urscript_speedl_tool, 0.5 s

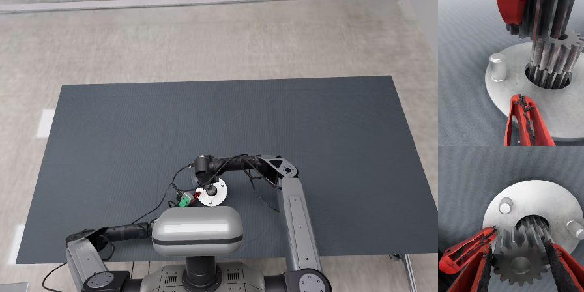R -69 1120 308, -3 100 5, 96 2 26, 42. L -105 1190 281, 66 31 68, 71 2 -70, 0. Camera 1205, -1 92 40, 100 1 0

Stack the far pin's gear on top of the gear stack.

speedl(in_tool([-0.012, 0.009, -0.001, 0.00, -0.02, 0.05]), a=5) # right
rq_move(191) # right
speedl(in_tool([0.000, 0.000, 0.000, 0.00, -0.01, 0.02]), a=5) # left
rq_move(255) # left
